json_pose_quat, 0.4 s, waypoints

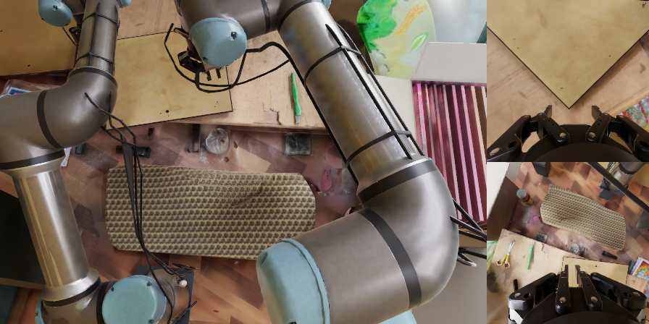R 523 139 291, 0 0 -100, -35 94 0, 18. L 792 577 50, -1 0 -100, -84 53 0, 88. Camera 80 3 976, 31 7 -95, 8 -100 -4
{"right": {"position": [0.523, 0.139, 0.291], "rotation": [0.000, -0.177, 0.984, 0.001], "gripper": 0.018}, "left": {"position": [0.792, 0.577, 0.050], "rotation": [0.003, 0.482, -0.876, 0.000], "gripper": 0.088}}

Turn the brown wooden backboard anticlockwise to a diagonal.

{"right": {"position": [0.521, 0.172, 0.082], "rotation": [0.000, -0.117, 0.993, 0.001]}}
